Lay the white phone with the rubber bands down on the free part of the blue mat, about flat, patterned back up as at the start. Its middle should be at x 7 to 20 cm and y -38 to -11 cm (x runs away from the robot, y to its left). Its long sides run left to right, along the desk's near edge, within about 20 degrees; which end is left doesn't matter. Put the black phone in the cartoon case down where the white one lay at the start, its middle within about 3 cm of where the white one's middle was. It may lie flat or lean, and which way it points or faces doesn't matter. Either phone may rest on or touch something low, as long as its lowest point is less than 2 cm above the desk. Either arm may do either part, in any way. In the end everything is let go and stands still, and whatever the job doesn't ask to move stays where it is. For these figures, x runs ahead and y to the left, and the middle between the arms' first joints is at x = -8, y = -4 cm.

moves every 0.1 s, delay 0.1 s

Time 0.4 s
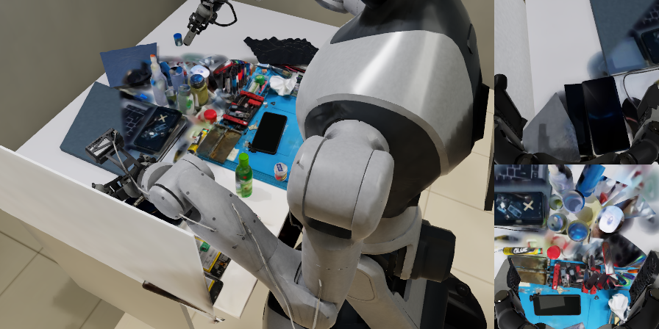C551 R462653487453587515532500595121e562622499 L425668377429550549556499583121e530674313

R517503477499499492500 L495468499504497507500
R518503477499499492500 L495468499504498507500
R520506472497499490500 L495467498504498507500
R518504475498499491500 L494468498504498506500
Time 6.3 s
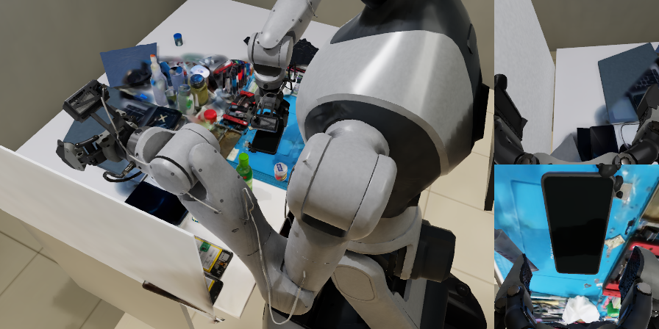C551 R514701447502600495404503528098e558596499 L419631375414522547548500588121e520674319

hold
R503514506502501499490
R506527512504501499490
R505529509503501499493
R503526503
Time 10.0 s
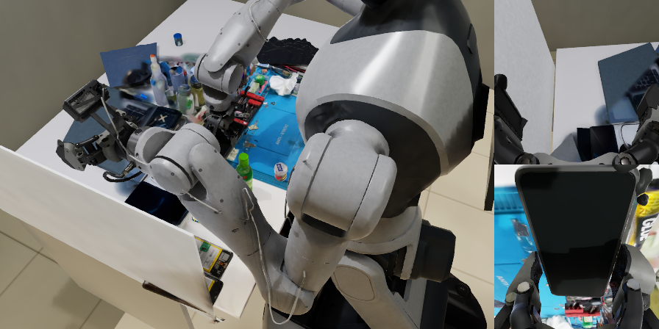C551 R479706435496600502411496546078e530604481 L419631375414522547548500588121e520674319

R489514496
R493513497
R497510499
R499505500500500500504
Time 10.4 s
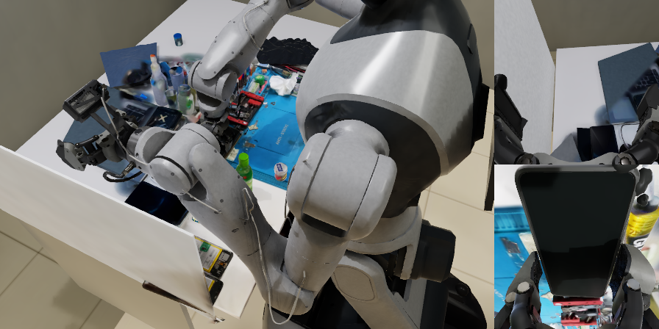C551 R475710434496600502411496546078e528608478 L419631375414522547548500588121e520674319

R499502500
R500501501500500500514
R500500501500500500513
R501486500500500500509
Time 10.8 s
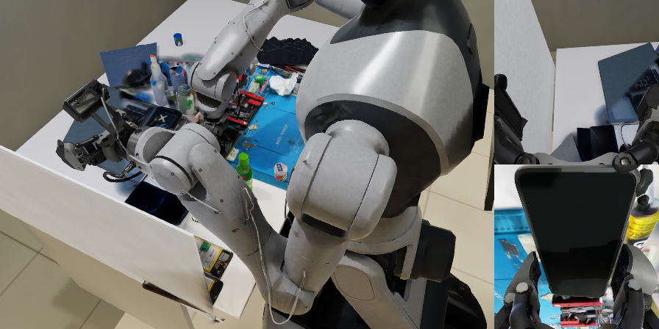C551 R475710434496600502411496546084e528608478 L419631375414522547548500588121e520674319

R502473500
R499479500
R498492501
hold
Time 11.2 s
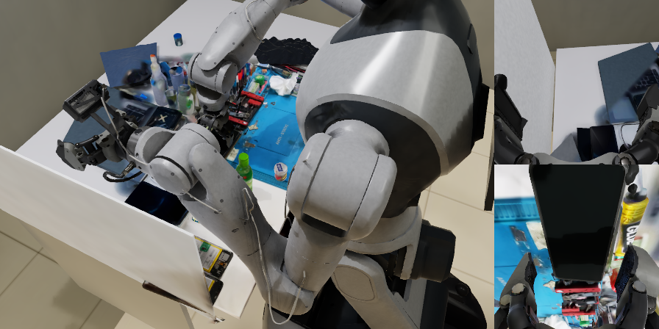C551 R476703434496600502411495546089e529605479 L419631375414522547548500588121e520674319

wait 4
R494498487499508500500
R489495474499516500500
R485494466498518500500
R486495466498517500500
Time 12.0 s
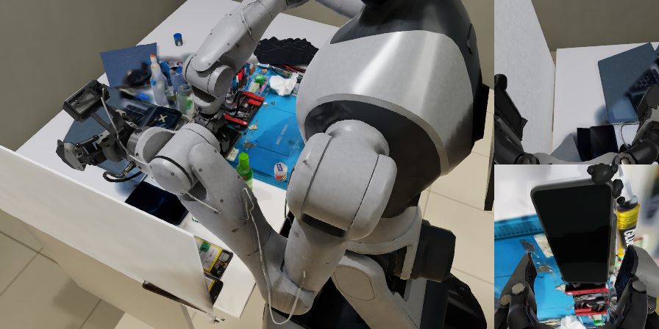C551 R473702428496600501420496559089e526605476 L419631375414522547548500588121e520674319

R485495467499518500500
R486494466498518499500
R486494465498517499500
R485495466498518500500
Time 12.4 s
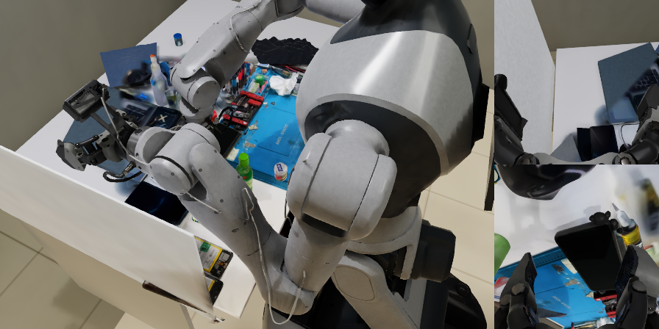C551 R467699415498600500439498579089e520608467 L419631375414522547548500588121e520674319

R486495465498518500500
R487495466498518499500
R486495465498517499500
R486494465498518500500
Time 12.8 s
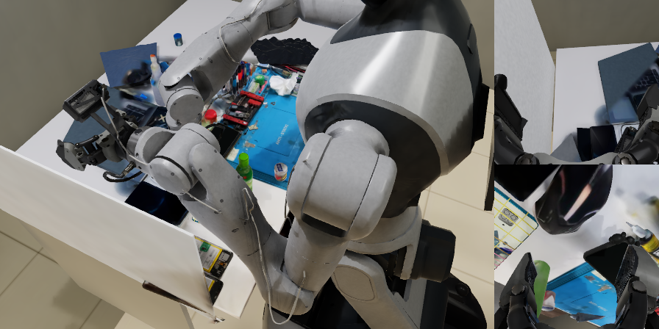C551 R462697403498600499462500592089e516611456 L419631375414522547548500588121e520674319

R491496466499518500500
R495498467499518500500
R503501469499518501500
R509502471499518501500e498505487
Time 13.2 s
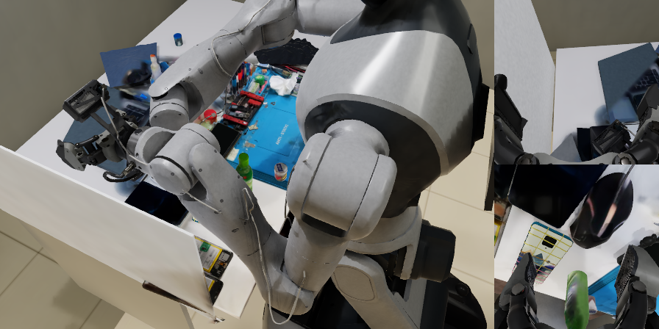C551 R458695391497600499489501599089e513613446 L419631375414522547548500588121e520674319

R520506473499517501500e500509495
R525509475500516502500
R531511478500515501500
R527510489504517503500e498440471
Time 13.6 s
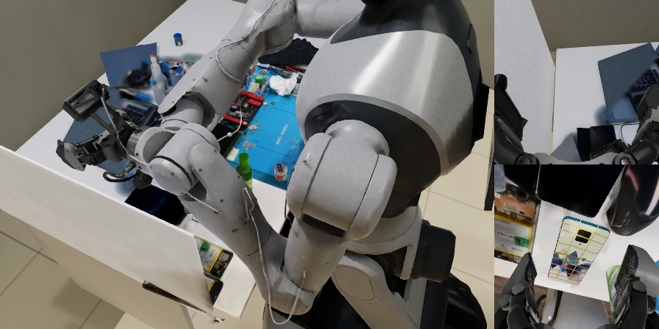C551 R466697379496600495510505599089e512612442 L419631375414522547548500588121e520674319

R528511494506518504500e500450473
R522510501506515503500e502461477
R520509503506513503500e502475483
R516507502505509503500e501487489
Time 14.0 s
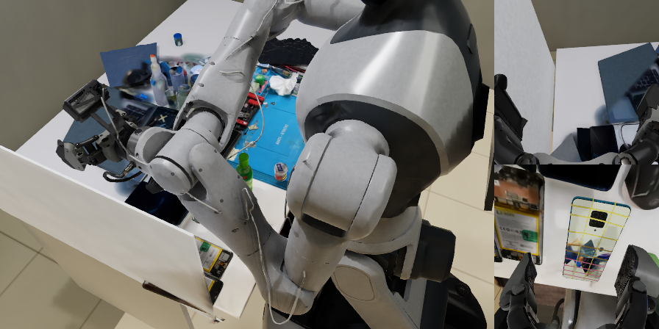C551 R473700375494600498527504596089e512600436 L419631375414522547548500588121e520674319

R513505498502504501500
R509503496501503501500
R508503496501503500500e501493491
R508503495500503500500e502490488
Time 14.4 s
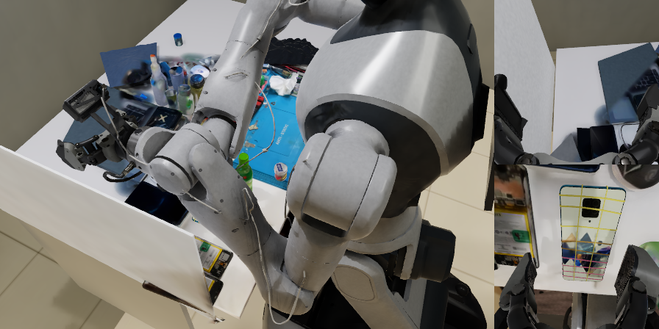C551 R478701374492600501535502594089e512597434 L419631375414522547548500588121e520674319

R504501498501502501500
R505501498501502501500
R506502497501502501500
R505502497
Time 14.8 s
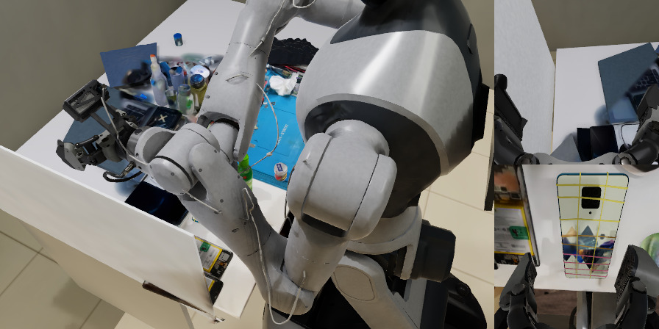C551 R480702373491600502539501592089e512595431 L419631375414522547548500588121e520674319

R502501497e501496495
Re501495495
hold
hold
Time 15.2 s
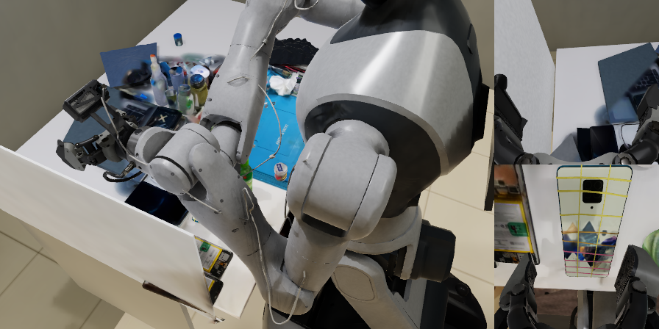C551 R481703372491600502539501592089e513594429 L419631375414522547548500588121e520674319

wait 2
R505510504499501497500
R509521508498501493500
R509524509499501493500
R506521506499501496500
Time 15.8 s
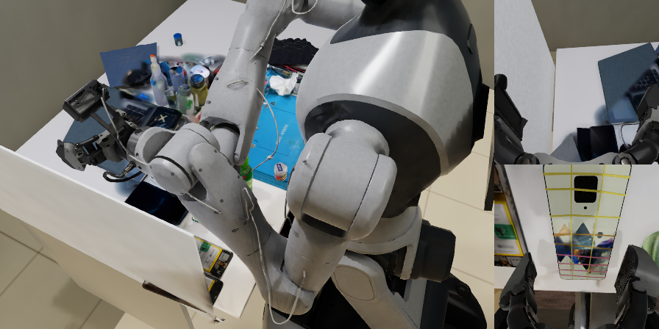C551 R484707374497600501540500592089e512596430 L419631375414522547548500588121e520674319

R504516502
R502513501
R500508500500500499489
R501505499500499499489
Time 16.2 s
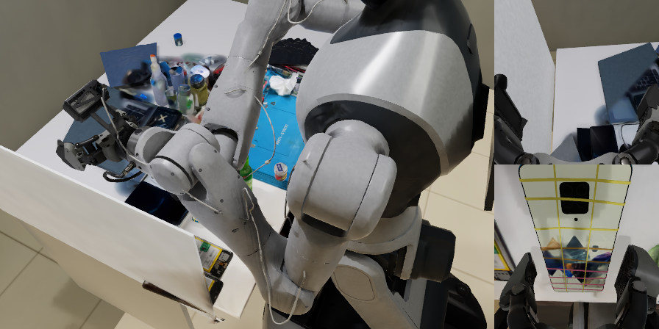C551 R485713375499600500540500591087e512601430 L419631375414522547548500588121e520674319

R501502500500499500481
R501501501500500500487
R501499500500500500483
R501498500500500500485
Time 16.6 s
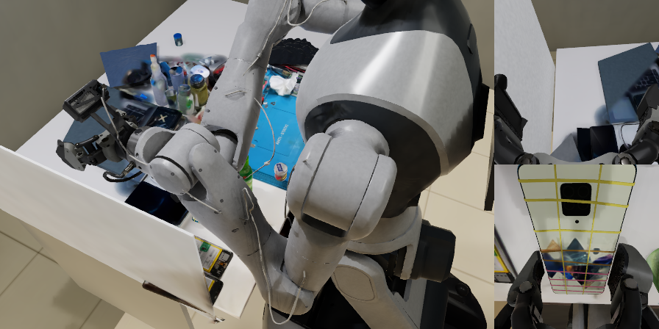C551 R485714375500600500540500592073e512601430 L419631375414522547548500588121e520674319

R500489499501500500484
R499481498501500500484
R496473494
R496468493
